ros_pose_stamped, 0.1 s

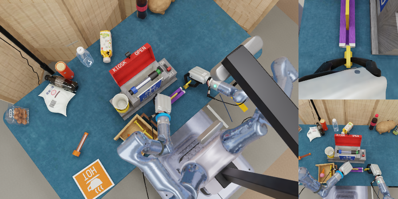R 332 -212 33, 0 52 -86, 100 -1 0, 6, tips -2 85 126, 1 117 132, -11 89 83, -29 88 79, -49 93 78. L 331 -17 52, 1 0 -100, 64 -77 1, 21, tips 8 72 133, 10 118 139, 16 85 84, 33 86 78, 51 92 73. Camera 204 194 1292, 16 -15 -98, -66 -75 1
right_pose: {position: {x: 0.3325, y: -0.2123, z: 0.0325}, orientation: {x: -0.683, y: -0.679, z: -0.190, w: 0.189}}
right_gripper: {position: 0.0061}
right_thumb: {thumb_x: -0.0020, thumb_y: 0.0855, thumb_z: 0.1264}
right_index: {index_x: 0.0006, index_y: 0.1168, index_z: 0.1321}
right_middle: {middle_x: -0.0113, middle_y: 0.0893, middle_z: 0.0827}
right_ring: {ring_x: -0.0295, ring_y: 0.0884, ring_z: 0.0795}
right_little: {little_x: -0.0488, little_y: 0.0934, little_z: 0.0782}
left_pose: {position: {x: 0.3313, y: -0.0172, z: 0.0518}, orientation: {x: 0.940, y: 0.342, z: 0.004, w: 0.002}}
left_gripper: {position: 0.0209}
left_thumb: {thumb_x: 0.0076, thumb_y: 0.0723, thumb_z: 0.1327}
left_index: {index_x: 0.0100, index_y: 0.1176, index_z: 0.1392}
left_middle: {middle_x: 0.0156, middle_y: 0.0852, middle_z: 0.0841}
left_ring: {ring_x: 0.0329, ring_y: 0.0863, ring_z: 0.0776}
left_little: {little_x: 0.0513, little_y: 0.0925, little_z: 0.0734}

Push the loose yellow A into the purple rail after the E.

right_pose: {position: {x: 0.3325, y: -0.2099, z: 0.0328}, orientation: {x: -0.681, y: -0.681, z: -0.191, w: 0.189}}
right_gripper: {position: 0.0000}
right_index: {index_x: 0.0006, index_y: 0.1167, index_z: 0.1320}
right_ring: {ring_x: -0.0295, ring_y: 0.0884, ring_z: 0.0796}
left_pose: {position: {x: 0.3316, y: -0.0171, z: 0.0519}, orientation: {x: 0.940, y: 0.342, z: 0.005, w: 0.002}}
left_gripper: {position: 0.0000}
left_thumb: {thumb_x: 0.0076, thumb_y: 0.0717, thumb_z: 0.1329}
left_index: {index_x: 0.0100, index_y: 0.1172, index_z: 0.1390}
left_ring: {ring_x: 0.0330, ring_y: 0.0862, ring_z: 0.0777}
left_little: {little_x: 0.0512, little_y: 0.0925, little_z: 0.0733}
